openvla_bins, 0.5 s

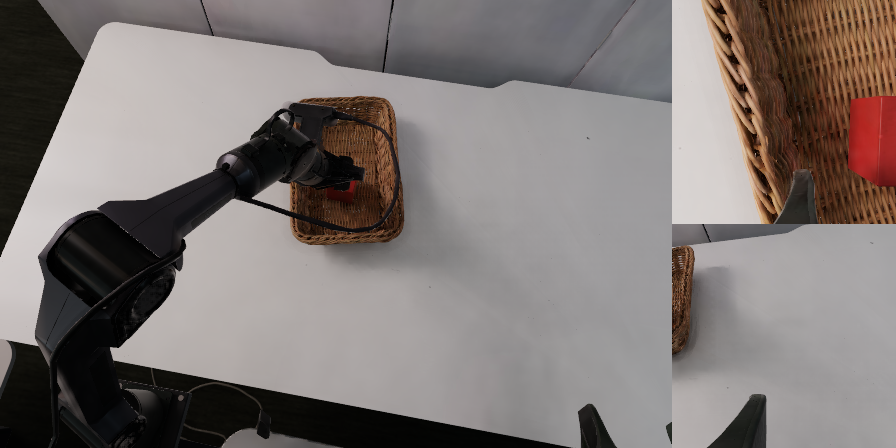R 326 219 507, 4 -64 77, 98 19 11, 99. L -26 -86 803, 16 3 99, 97 15 -16, 68. Camera 833, 0 -33 -94

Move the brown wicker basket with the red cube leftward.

128 128 128 128 128 128 255 97 129 126 124 145 95 158
